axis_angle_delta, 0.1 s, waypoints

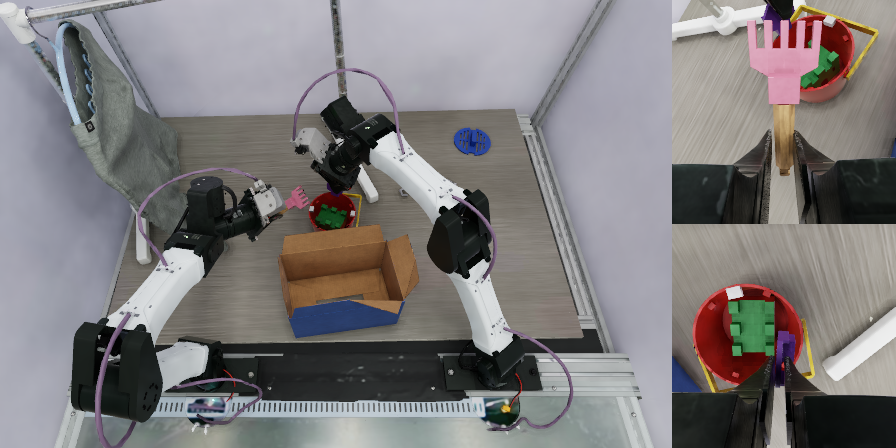R 406 28 140, 21 45 -87, 93 -36 4, 7. L 317 158 168, 56 -74 -38, -83 -46 -32, 14. Camera -175 17 950, 51 1 -86, -1 -100 -2

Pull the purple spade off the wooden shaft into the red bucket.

right position: -0.1 0.0 -1.5; rotation: -0.63 0.72 -0.28 4.4; gripper: 0.0
left position: -0.1 0.0 -0.1; rotation: 0.01 -0.92 0.40 0.4; gripper: 0.0
